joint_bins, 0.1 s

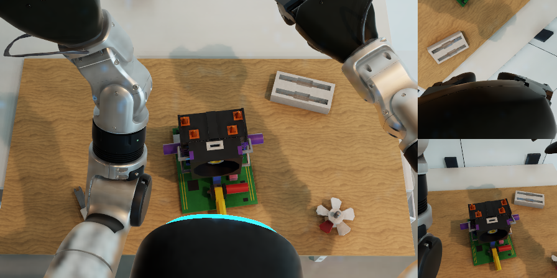R joints -69 -57 62 12 -21 -1 -5, 423 -87 253, 38 26 -89, 46 78 43, 27, tips -30 66 135, -29 100 127, -56 40 57. L joints -59 3 7 -1 92 28 32, 362 171 517, 91 16 37, -39 11 91, 37, tips 4 60 133, 6 105 135, 43 42 57. Camera 0 0 859, 38 4 -92, 9 -100 -1

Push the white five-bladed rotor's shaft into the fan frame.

128 128 128 128 128 128 128 90 128 128 128 128 128 128 128 128 128 134 128 121 123 129 123 128 116 128 128 128 128 128 128 128 128 128
